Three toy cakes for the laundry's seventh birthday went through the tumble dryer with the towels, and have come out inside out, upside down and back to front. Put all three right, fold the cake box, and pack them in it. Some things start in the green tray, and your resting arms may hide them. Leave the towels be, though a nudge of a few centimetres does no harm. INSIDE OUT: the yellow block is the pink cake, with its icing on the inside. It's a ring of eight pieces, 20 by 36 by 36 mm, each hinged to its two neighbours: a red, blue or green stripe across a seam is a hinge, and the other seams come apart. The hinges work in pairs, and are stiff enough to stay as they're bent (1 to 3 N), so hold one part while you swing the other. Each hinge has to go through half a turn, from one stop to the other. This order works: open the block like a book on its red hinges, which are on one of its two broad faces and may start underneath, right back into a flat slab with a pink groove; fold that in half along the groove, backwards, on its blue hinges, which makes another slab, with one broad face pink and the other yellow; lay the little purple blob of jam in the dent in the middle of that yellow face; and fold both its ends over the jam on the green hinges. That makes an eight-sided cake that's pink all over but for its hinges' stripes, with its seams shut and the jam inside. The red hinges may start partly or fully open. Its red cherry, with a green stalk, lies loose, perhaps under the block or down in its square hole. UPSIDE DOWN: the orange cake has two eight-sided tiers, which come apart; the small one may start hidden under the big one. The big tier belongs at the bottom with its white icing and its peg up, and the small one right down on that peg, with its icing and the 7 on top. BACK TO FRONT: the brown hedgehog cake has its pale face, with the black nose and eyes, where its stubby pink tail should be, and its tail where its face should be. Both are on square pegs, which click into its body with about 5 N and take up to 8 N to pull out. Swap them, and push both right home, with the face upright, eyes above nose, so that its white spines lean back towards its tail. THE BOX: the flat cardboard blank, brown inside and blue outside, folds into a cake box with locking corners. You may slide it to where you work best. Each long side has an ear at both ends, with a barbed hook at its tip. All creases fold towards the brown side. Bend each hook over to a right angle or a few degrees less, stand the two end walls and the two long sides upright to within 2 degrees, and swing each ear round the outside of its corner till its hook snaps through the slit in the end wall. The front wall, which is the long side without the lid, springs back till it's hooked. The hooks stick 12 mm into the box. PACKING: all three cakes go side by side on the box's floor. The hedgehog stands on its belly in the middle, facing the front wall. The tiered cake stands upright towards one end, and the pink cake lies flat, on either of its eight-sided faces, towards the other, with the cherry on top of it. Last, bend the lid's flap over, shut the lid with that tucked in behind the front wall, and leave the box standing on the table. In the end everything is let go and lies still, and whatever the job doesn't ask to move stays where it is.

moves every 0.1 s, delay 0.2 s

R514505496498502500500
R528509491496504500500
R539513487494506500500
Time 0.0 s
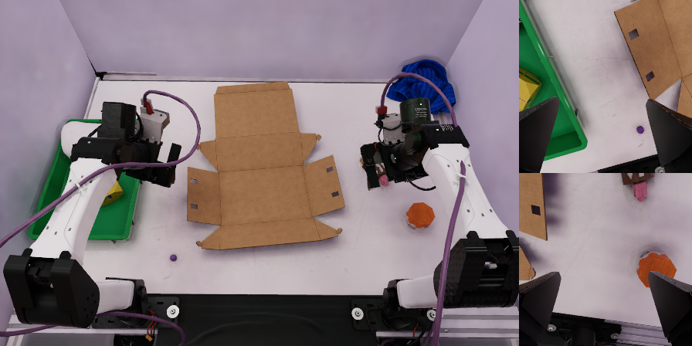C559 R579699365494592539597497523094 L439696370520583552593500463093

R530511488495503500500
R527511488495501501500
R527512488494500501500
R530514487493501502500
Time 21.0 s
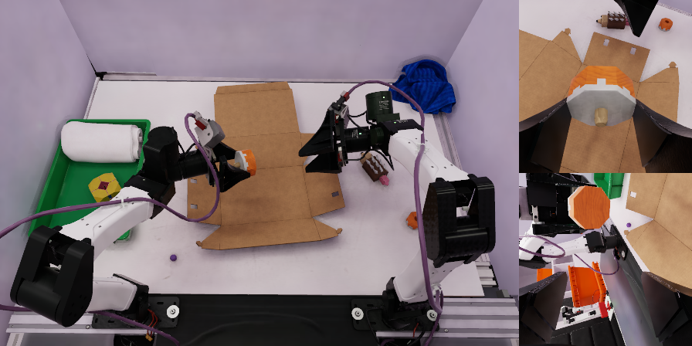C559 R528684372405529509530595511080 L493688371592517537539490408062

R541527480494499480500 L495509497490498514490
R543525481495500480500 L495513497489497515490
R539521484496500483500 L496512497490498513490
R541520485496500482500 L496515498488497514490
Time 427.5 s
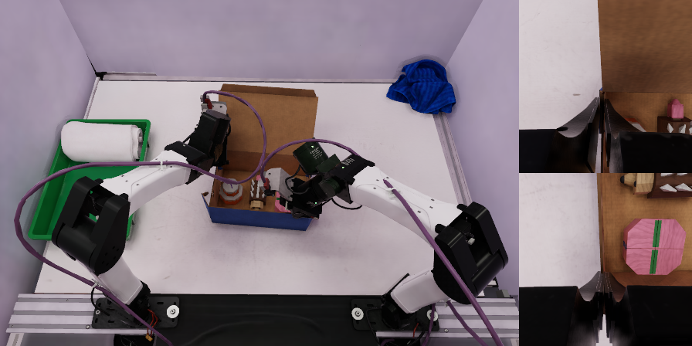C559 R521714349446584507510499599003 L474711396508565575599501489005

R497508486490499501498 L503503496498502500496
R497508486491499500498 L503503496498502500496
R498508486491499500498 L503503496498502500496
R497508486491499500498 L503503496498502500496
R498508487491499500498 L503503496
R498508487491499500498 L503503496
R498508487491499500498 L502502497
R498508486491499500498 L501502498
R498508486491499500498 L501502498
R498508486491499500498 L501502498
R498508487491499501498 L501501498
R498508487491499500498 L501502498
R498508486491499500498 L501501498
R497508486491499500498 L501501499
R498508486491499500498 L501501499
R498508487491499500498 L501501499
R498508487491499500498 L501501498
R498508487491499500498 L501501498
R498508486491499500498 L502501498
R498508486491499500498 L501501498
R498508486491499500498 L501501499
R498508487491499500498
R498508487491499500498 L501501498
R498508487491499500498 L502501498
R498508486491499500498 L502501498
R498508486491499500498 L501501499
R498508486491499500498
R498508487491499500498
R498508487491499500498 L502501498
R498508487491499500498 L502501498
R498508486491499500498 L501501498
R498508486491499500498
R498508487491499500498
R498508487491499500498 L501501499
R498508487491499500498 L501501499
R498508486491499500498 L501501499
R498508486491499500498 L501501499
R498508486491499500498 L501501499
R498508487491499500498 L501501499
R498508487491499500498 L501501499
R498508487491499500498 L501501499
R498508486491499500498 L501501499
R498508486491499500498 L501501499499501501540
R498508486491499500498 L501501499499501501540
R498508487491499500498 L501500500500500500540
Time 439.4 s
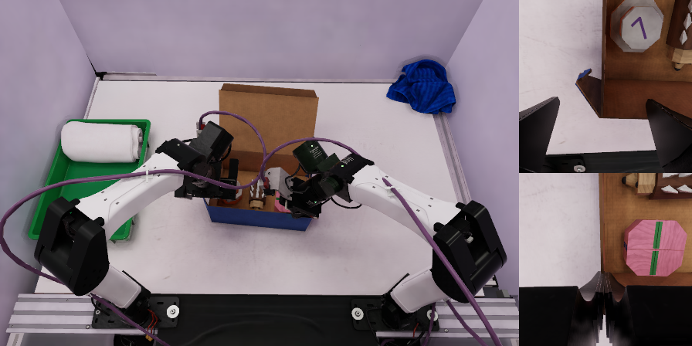C559 R521714349445583505510500600003 L470712362504592539599500490092

R499508487492500500498 L501502506
R500508488492500500498 L501502506
R500508488492500500498 L500502505
R500508487492500500498 L500502505
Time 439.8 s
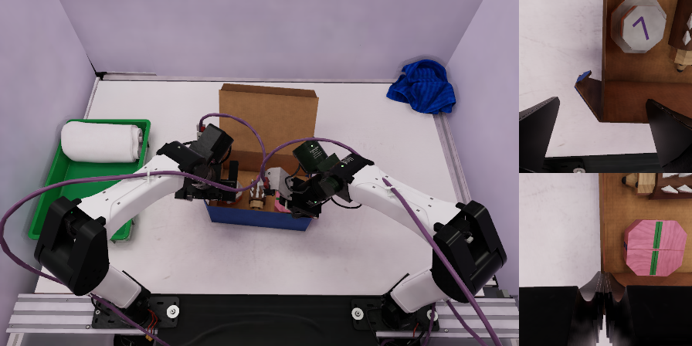C559 R521714349445583505510500600003 L470713362504592539599499490092

R500508487492500500498 L500502504
R499508487492500500498 L499502504
R500508488492500500498 L499502504
R500508488492500500498 L500503504
R500508488492500500498 L500502504
R499508487492500500498 L499502504
R499508487492500500498 L499503504
R500508487492500500498 L499502504
R500508488492500500498 L499503504
R500508487492500500498 L499502504
R500508487492500500498 L500502504
R500508487492500500498 L500502504
R500508487492500500498 L500502504
R500508488492500500498 L499502504
R500508488492500500498 L499502504
R500508487492500500498 L500502504
R499508487492500500498 L500502503
R499508487492500500498 L500503503
R500508488492500500498 L500502503
R500508488492500500498 L500503503
R500508488492500500498 L500503503
R499508487492500500498 L500503503
R499508487492500500498 L500503503
R500508487492500500498 L500503502500500501460
R500508488492500500498 L499503503500500501460
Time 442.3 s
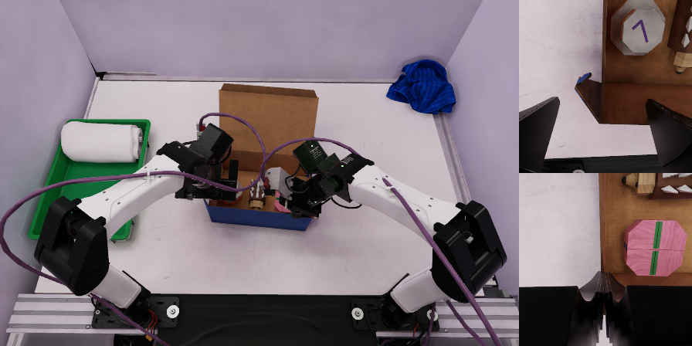C559 R521714349445583505510500600003 L470713362504592540600500490092

R500508488492500500498 L499503502500500501460
R500508488492500500498 L500503502500500501460
R499508487492500500498 L500503502500501501460
R499508487492500500498 L500503501500501501464
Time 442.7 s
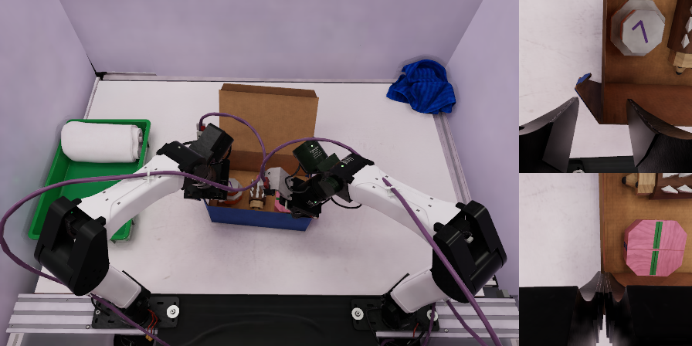C559 R521714349445583505510500600003 L470713362504591540600500490043

R500508487492500500498 L502503500499501499485
R500508488492500500498 L502503499498501500493
R501508487492500499498 L501503499498501500495
R501508488492500499498 L502503499498501500495
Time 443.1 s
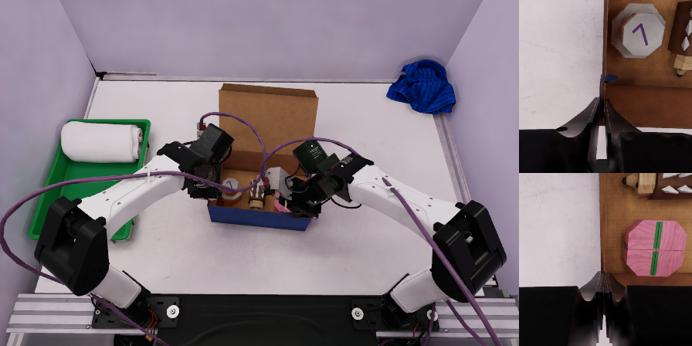C559 R521714349445583505510501599003 L470713363503591542599501490005

R501508487492500499498 L501503499498500500495
R501508488492500499498 L502503499
R501508488492500499498 L501503499
R501508488492500499498 L501503499
R501508488492500499498 L501503499
R501508488492500499498 L502503499
R501508488492500499498 L502503499
R501508488492500499498 L502503499
R501508488492500499498 L501503499
R501508488492500499498 L501503499
R501508488492500499498 L501503499
R501508488492500499498 L501503499
R500508488492500499498 L501503499
R501508488492500499498 L501503499
R501508488492500499540 L502503499
R501508487492500499540 L502503499
R501507489493499499540 L501503499
R501500493498499500511 L500503499
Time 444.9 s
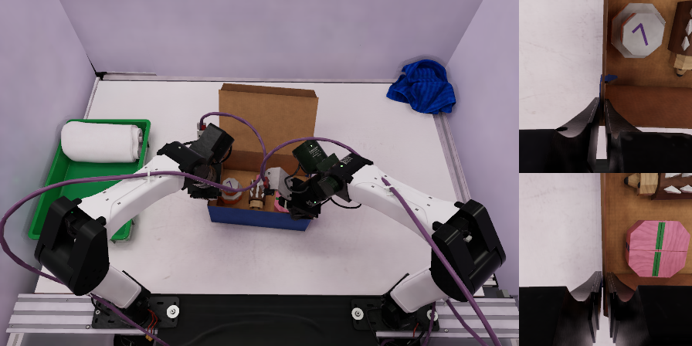C559 R520715348445583503510504599023 L470713363503591542599501490005

R500496496500499501506 L500503499
R501496497 L501503499
R501496497 L501503499
R501496497 L501503499
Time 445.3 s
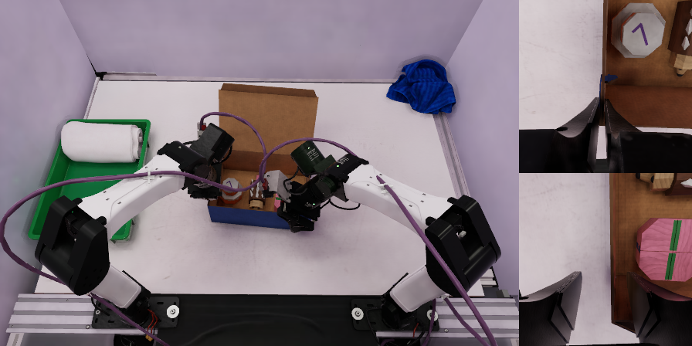C559 R521717347446584499511508599049 L470713363503591541599501490005

R501496497 L500503499
R501495498 L500503499
R501495498 L500503499
R504486504 L500503499
R507476509 L500503499
R508463507 L500503500
R507451505503499502500 L500503500
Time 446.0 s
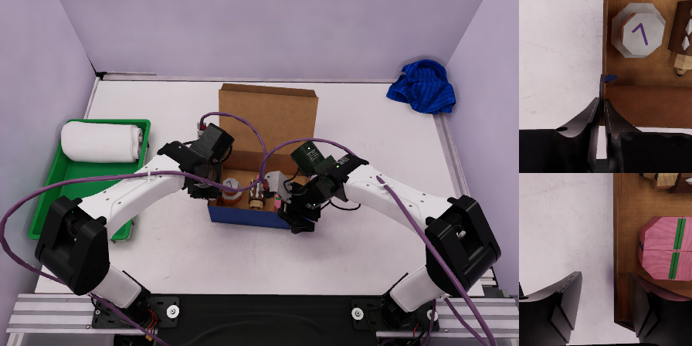C559 R521717346446584497511510599049 L470713363503591541599501490005

R506452500503503501500 L500503499
R508455497502509500500 L500503499
R509466500501516499500 L500503499
R510476505501523497500 L500503499
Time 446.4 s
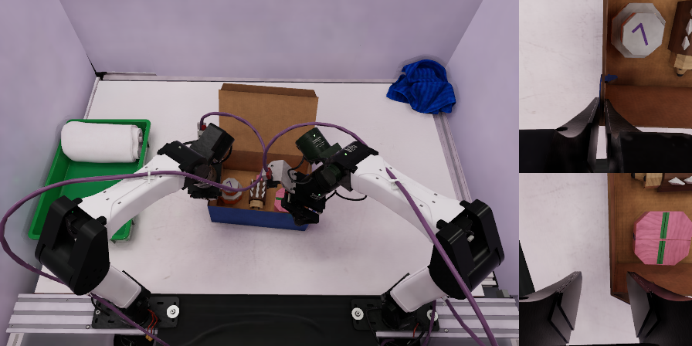C559 R523707347445584499513510599049 L470713363503591541599501490005

R509484510501527496500 L500503499
R509487514502529495500 L500503499
R507488515503530496500 L500503500
R506488516505530496500 L500502500
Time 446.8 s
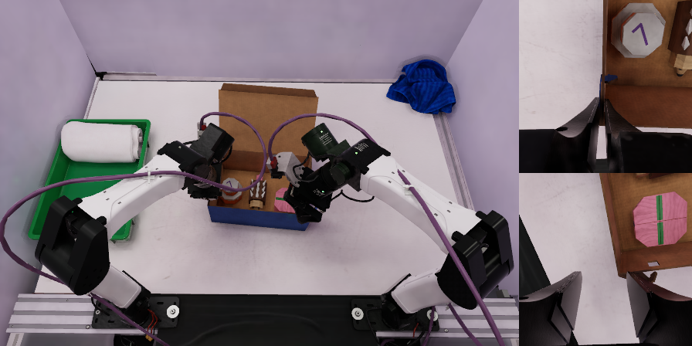C559 R525702347448585506531512594049 L470713363503591541599501490005

R505487517506530497500 L500502500
R505487519506530497500 L500503499
R505488520506530497500 L500502499
R505488521506531497500 L500502499
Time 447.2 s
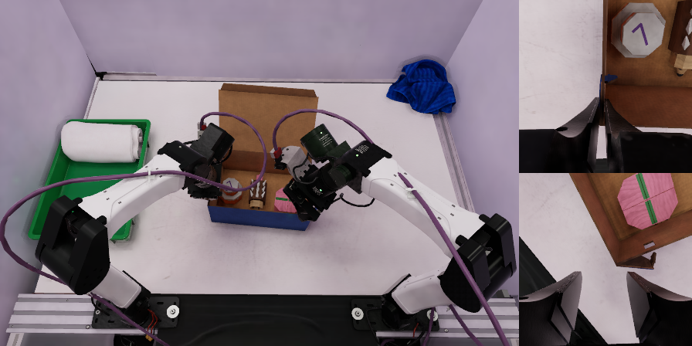C559 R527702348456588516555512583049 L470713363503591541599501490005

R504487521507531497500 L500502500
R503486521507531497500 L500502500
R504485522507531497500 L500502499
R505487521506531497500 L500502499
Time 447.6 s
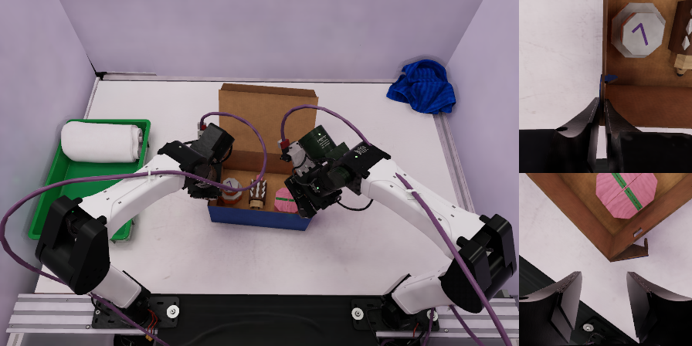C559 R529702350466590526575510565049 L470713363503591541599501490005

R507489520505531496500 L500502499
R508491518505531495500 L500503500
R508491518505531495500 L500503500
R508491517505531494500 L500502500
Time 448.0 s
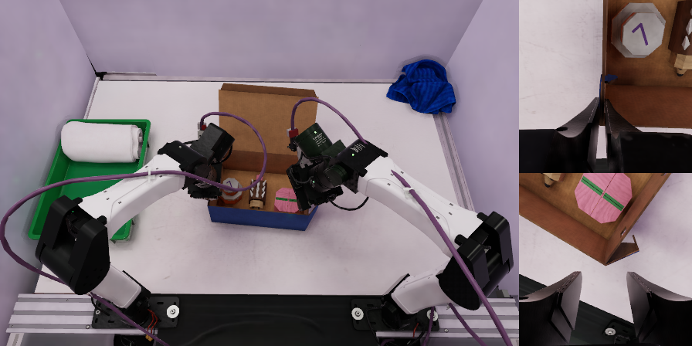C559 R530701353478591535592507539049 L470713363503591541599501490005

R508492517505531494500 L500502500
R508493516505531494500 L500502499
R506497512505525495500 L500502499
R504499509505519495500 L500502500
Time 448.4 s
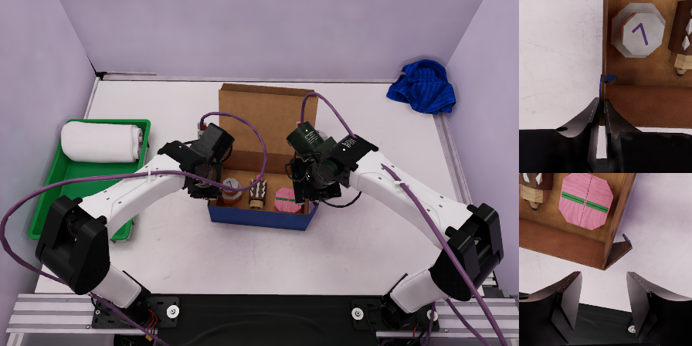C559 R531701355490592538598504517049 L470713363503591541599501490005

R502500507506513496500 L500502500
R501500507506510496500 L500502500
R501500507506508496500 L500502500
R502503507506508496500 L500502500
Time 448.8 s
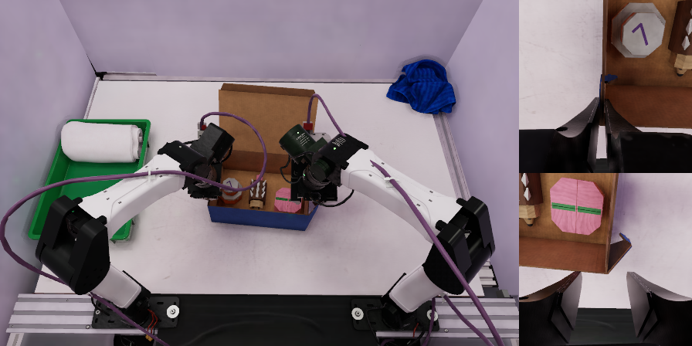C559 R530703355498593538600502500049 L470713363503591541599501490005

R502504506505507495500 L500502499
R504503506505506495500 L500502499
R504502507505504495500 L500502499
R506500508505503495500 L500502500
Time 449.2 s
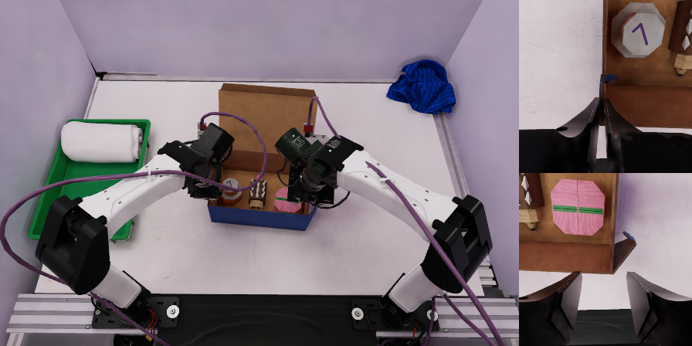C559 R529704355500593538600502494049 L470713363503591541599501490005

R506499508505502495500 L500502500
R506499508505502495500 L500502500
R506499507505501495500 L500502500
R506499507505501495500 L500502500
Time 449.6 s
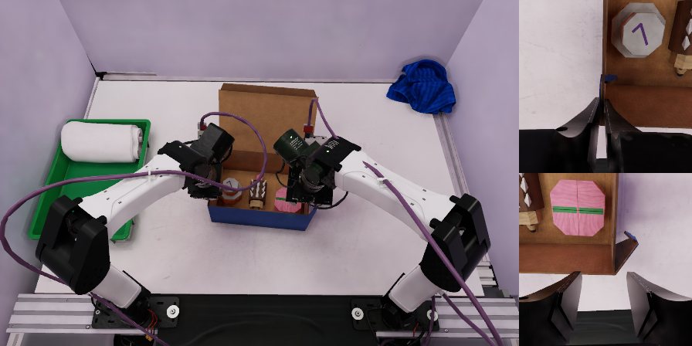C559 R529704355501593538600502492049 L470713363503591541599501490005

R506498507505501495500 L500502500
R506498507505501495500 L500502500
R506498507505501495500 L500502499
R506498507505501495500 L500502499
R506498507505501495500 L500502499
R506499507505501496500 L500502500
R505499506504501497500 L500502500
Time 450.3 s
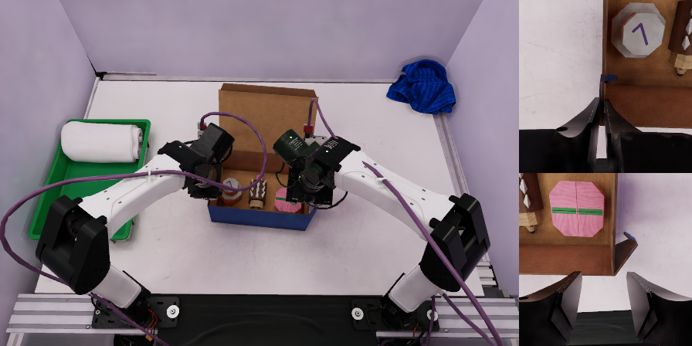C559 R529704355502592539600501492049 L470713363503591541599501490005

R503499504503501498500 L500502500
R502499503 L500502500
R501499502 L500502499
R501499502 L500502499
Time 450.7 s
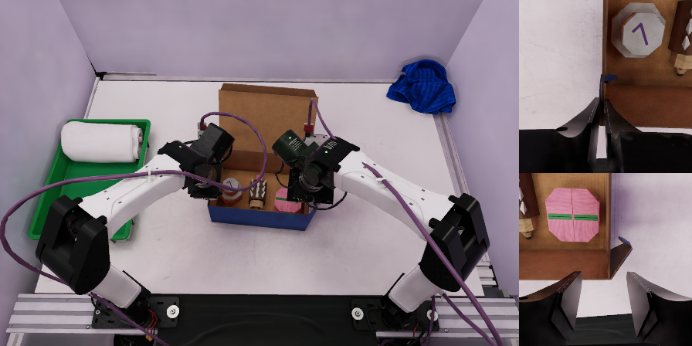C559 R530704356505591541600499491049 L470713363503591541599501490005

L500502499
L499502500
L499502500
L500502500
L500502499
R500500501501500500540 L500502499
R500500501500500500540 L500502499
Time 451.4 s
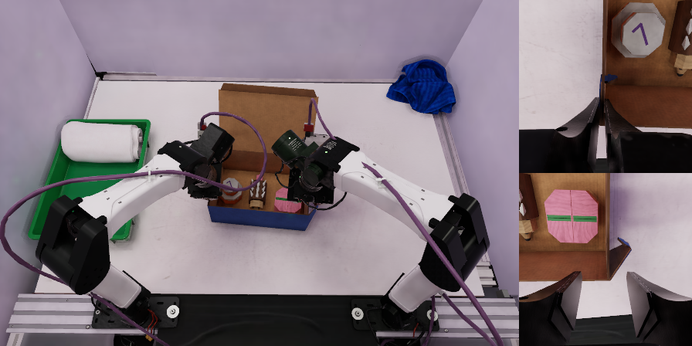C559 R530704356505591542600498491049 L470713363503591541599501490005

R500500501500500501533 L500502499
R500500500500499501506 L500502499
L499502500
L499502500
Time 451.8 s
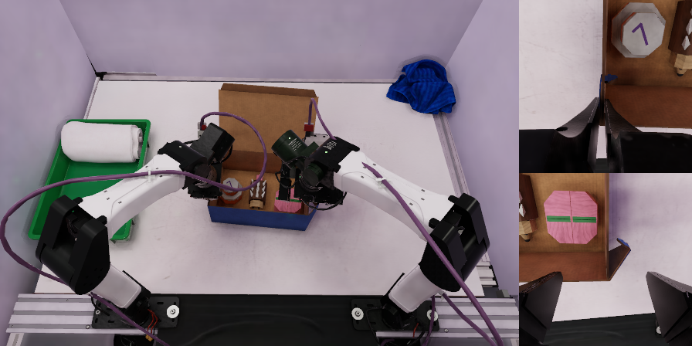C559 R530704356506591542600498491091 L470713363503591541599501490005

L500502500
L500502499
L500502499
R499498501 L500502499
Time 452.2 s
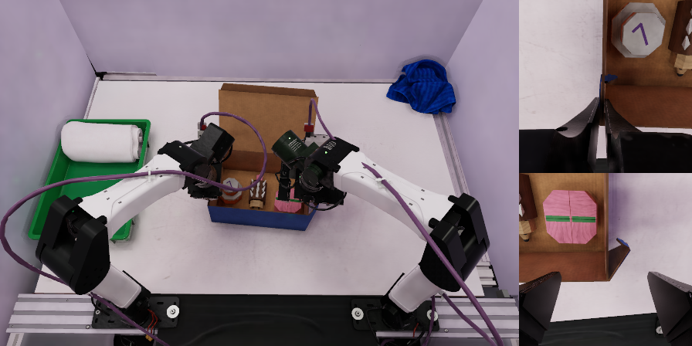C559 R530705356506591542600498491092 L470713363503591541599501490005

R501505502 L500502499
R502511502 L500502500
R502511501 L500503500
R502510502 L500502500
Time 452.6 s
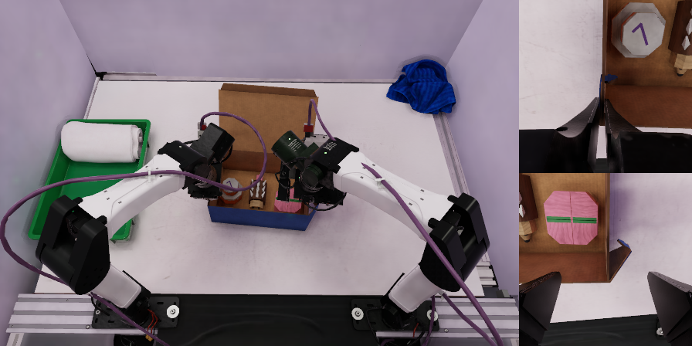C559 R530706356506591542600498491092 L470713363503591541599501490005

R500507504 L500502499
R500507504 L500502499
R500506503 L500502500
R499504502 L499502500
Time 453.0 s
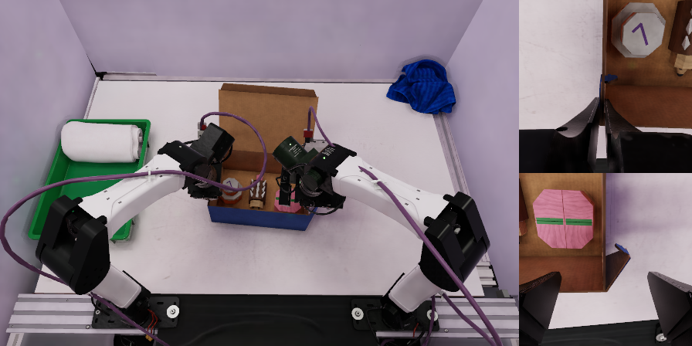C559 R531710356506591541600497492092 L470713363503591541599501490005

R499505501 L499502500
R499505499 L500502499
R498504499 L500502499
L500502499
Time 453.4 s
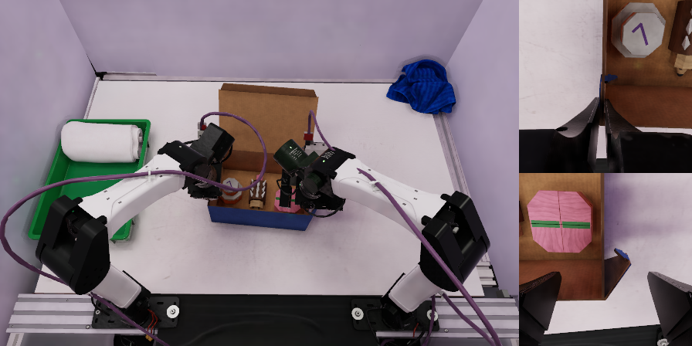C559 R532713356506591542600497492092 L470713363503591541599501490005

R497497501 L500502500
R498496501 L500502499
R498496500 L500502499
R498496500 L500502500
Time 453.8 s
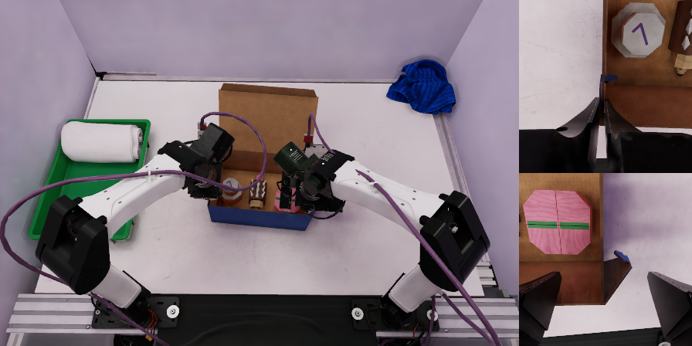C559 R532714356506591542600497492092 L470713363503591541599501490005

R498496500 L500502500
R498496499 L500502500
R498496499 L500502500
R499496499 L500502499
R499496500 L500502499
R499496500 L500502499
R499497500 L500502500
R498497499 L500502500
R498497499500500502460 L500502500
R499497499500500502460 L500502500
R499497499500500502460 L500502500
R499497499500500502460 L500502500
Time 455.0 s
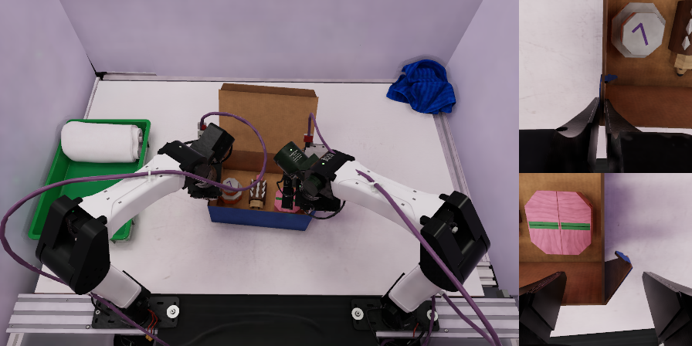C559 R532714357506591542600497492068 L470713363503591541599501490005

R499497499500500502460 L500502500
R498496500500500502465 L500502499
R497497499500499502484 L500502499
R497497499500499502493 L500502499
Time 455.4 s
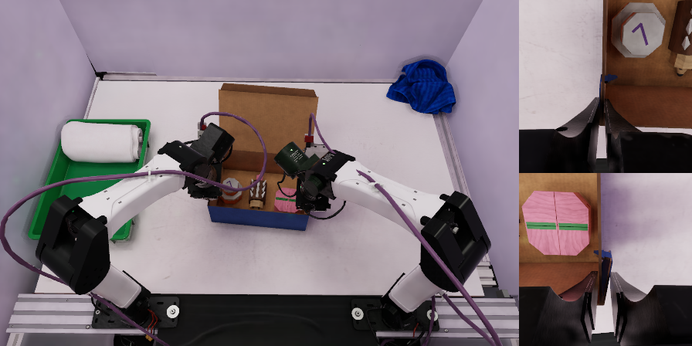C559 R532714357506590542600497491011 L470713363503591541599501490005

R498497499500499501495 L499503499
R498497499500499501495 L499502500
R498497499500499501495 L499502500
R498497499 L500502499
R498497499 L500502499
R498497499 L500502499
R498497499 L499502499
R498497499 L500502499
R498497499 L500502499
R498497499 L500502499
R498497499 L499502500
R498497499 L499502500
R499498499 L499502500
R499498499 L500502499
R499498499 L500502499
L500502499
L500502500
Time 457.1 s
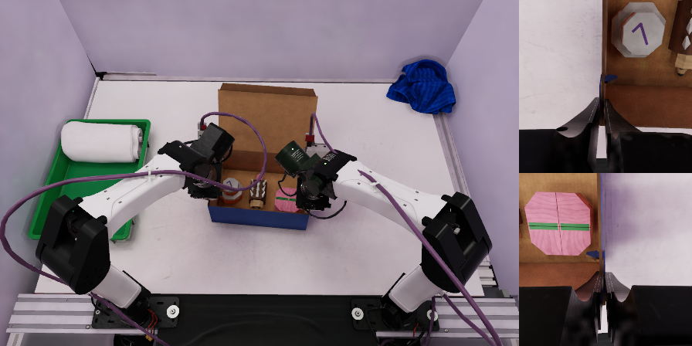C559 R532714357506590543600498491005 L470713363503591541599501490005

L500502500
L500502500
R499499499500500500540 L500502500500500500540
R499499500500500500540 L500502500500500500540
R499500500500500500539 L500502500500500500539
R502502503500502499508 L499497500502501499508
R503504504 L499494500503501499505
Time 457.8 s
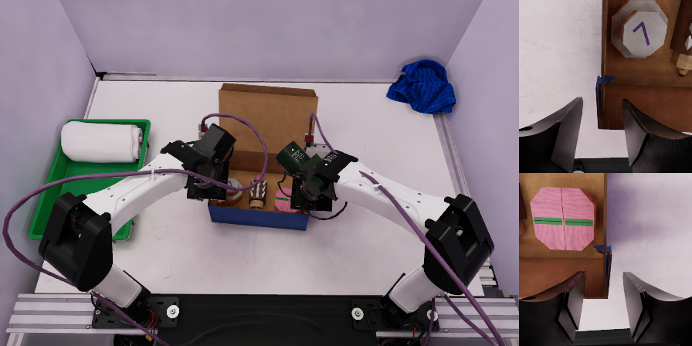C559 R531713356503590543600500493043 L470714363503592539600501491043

R503504504500502498500 L499494500503502499500
R503504504500502498500 L499494500503502499500
R503504504500503498500 L499494501503502499500
R504504505500503498500 L499494501503502499500
R504504505500503498500 L499494501503502499500
R504490505500503498500 L499480501503502499500
R505476505500503498500 L499467500503502499500
R506464508503501499500 L496454501503502499500
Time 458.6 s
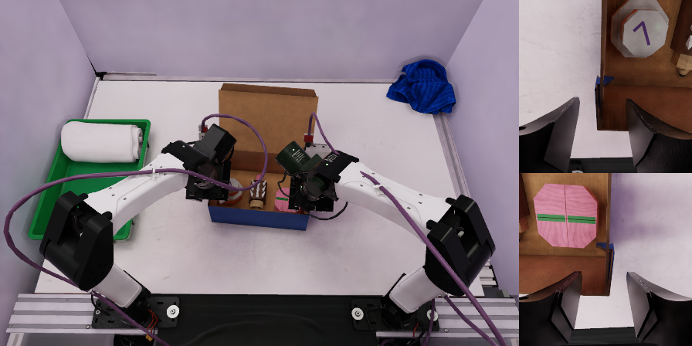C559 R531712355502591542600500494049 L471715363503592538600501491049

R510461509504499500500 L494444504505502498500
R517471510507495500500 L478456505505501499500
R519480512509491501500 L461470504505501500500
R518491514508492501500 L458480502505502500500
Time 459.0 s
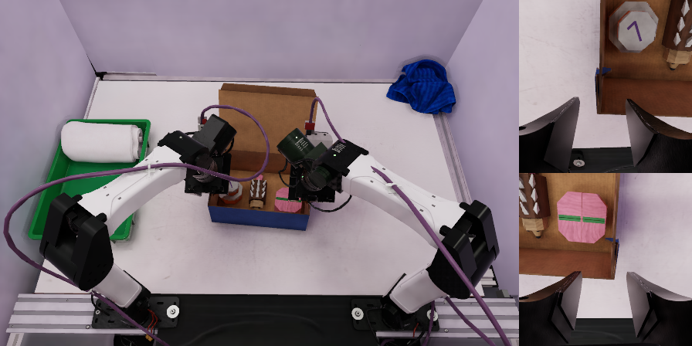C559 R530699357496588547600505498049 L471706364503592538600500491049

R515498516509491502500 L457485502506503500500
R510503518509491502500 L457490501506505500500
R508505520510490503500 L456494503506505500500
R507501522512490504500 L454493507507505500500
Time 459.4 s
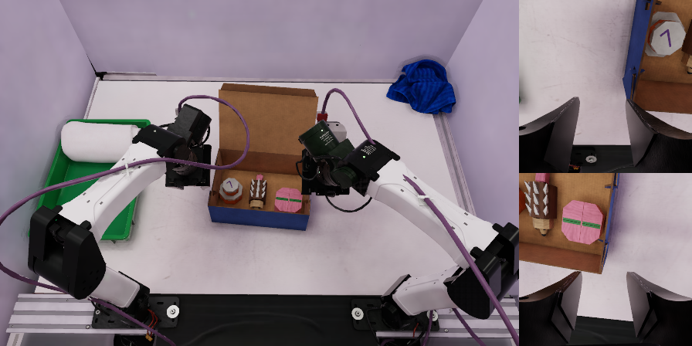C559 R535693358489584554599508508049 L459703365501592539600500496049

R506498524513490505500 L456492509509506500500
R505497524513490506500 L458492510510507500500
R505497524513489506500 L457492510510507500500
R505498524513489506500 L457491511510507500500
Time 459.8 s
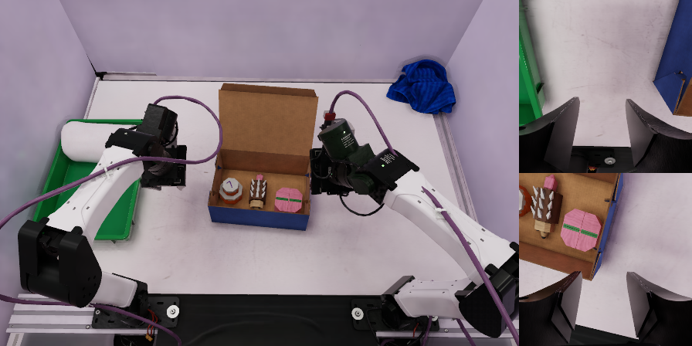C559 R538691361479577560597512520049 L444705366500592539600501499049

R504498524512488506500 L458491511510507500500
R504497524513488506500 L458492511511508501500
R503496524513488507500 L458493511511508501500
R503496523513488507500 L459492511511508502500
